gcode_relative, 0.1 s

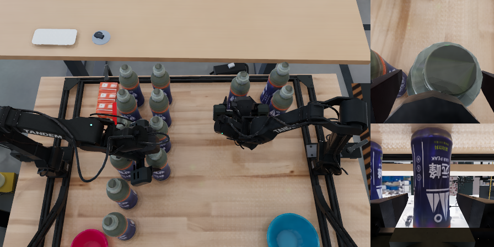R 228 -175 102, 95 0 -32, 0 100 0, 79. L -10 102 175, 6 -58 -81, -100 -9 -1, 77. Camera -293 4 1018, 42 1 -91, -1 -100 -1

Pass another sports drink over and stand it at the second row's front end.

T1 G91 G1 X2.8 Y-0.5 Z-0.9 A0.0 B0.0 C0.0 S79.6
T2 G91 G1 X-0.4 Y3.4 Z4.8 A0.0 B0.0 C0.0 S77.4
